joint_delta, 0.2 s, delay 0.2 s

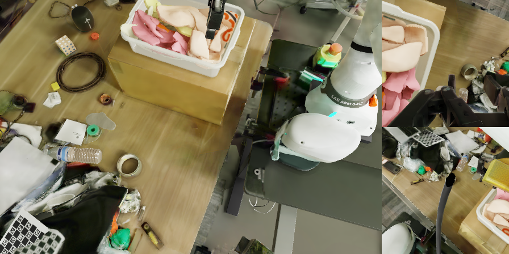R joints 11 -28 -11 -150 9 126 -18, 396 50 525, 4 24 -97, -27 94 22, 42. Camera 293 519 1033, 12 -37 -92, -95 -31 0

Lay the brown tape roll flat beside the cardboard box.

R533607530534522576527501
